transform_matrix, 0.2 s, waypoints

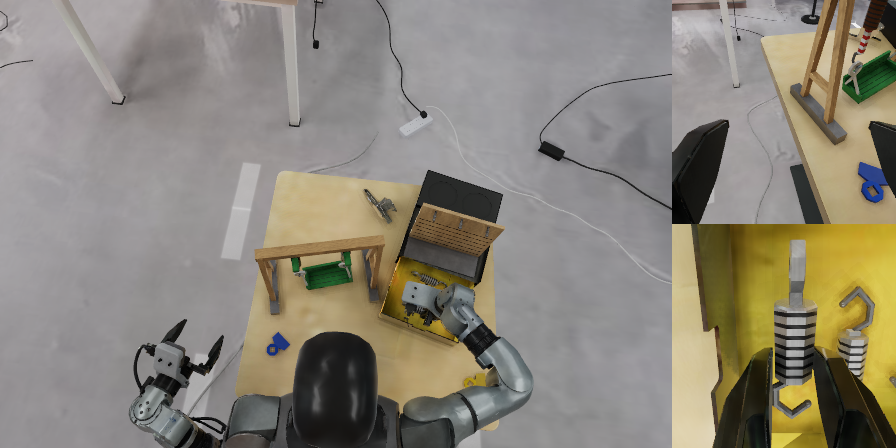R 260 -199 53, 6 20 -98, 95 -31 0, 20. L 153 289 174, 91 -32 -26, -33 -94 3, 82. Camera 9 22 1073, 42 1 -91, 7 -100 2
right matrix: 0.301 0.952 0.061 0.260 0.930 -0.307 0.203 -0.199 0.212 -0.005 -0.977 0.053; gripper: 0.020
left matrix: 0.258 -0.326 0.909 0.153 -0.062 -0.945 -0.321 0.289 0.964 0.026 -0.264 0.174; gripper: 0.082

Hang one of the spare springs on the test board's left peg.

right matrix: 0.298 0.952 0.074 0.259 0.917 -0.307 0.256 -0.195 0.266 -0.009 -0.964 0.070; gripper: 0.000
left matrix: 0.258 -0.326 0.909 0.153 -0.063 -0.945 -0.321 0.289 0.964 0.025 -0.265 0.174
